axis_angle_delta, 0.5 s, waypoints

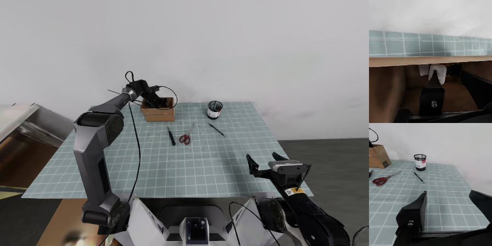R 175 -287 125, 93 1 -37, 5 -100 8, 100. L 521 186 80, 32 -25 -92, -4 -97 25, 54. Camera 19 30 564, 61 1 -79, 0 -100 -2

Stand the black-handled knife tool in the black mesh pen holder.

right position: 0.0 0.0 0.0; rotation: -0.98 -0.19 -0.03 0.1; gripper: 10.0
left position: -5.9 -2.3 9.0; rotation: 0.48 0.20 0.85 7.2; gripper: 5.5
